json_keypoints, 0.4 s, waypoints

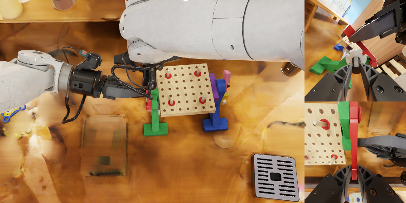R 476 42 176, 29 3 -96, -5 100 2, 11. L 422 75 130, -15 -97 -19, -71 -3 71, 24. Camera 94 39 784, 42 -1 -91, -4 -100 0
{"right": {"points": [441.0, 37.3, 291.0, 477.1, 26.2, 176.0, 475.6, 56.9, 176.7]}, "left": {"points": [440.5, 191.8, 152.7, 406.8, 74.8, 145.3, 437.9, 76.1, 114.1]}}

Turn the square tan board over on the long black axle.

{"right": {"points": [441.2, 37.4, 289.8, 477.5, 14.8, 174.7, 475.2, 66.1, 175.4]}, "left": {"points": [440.5, 191.9, 153.1, 401.2, 74.6, 150.4, 443.5, 76.7, 108.0]}}
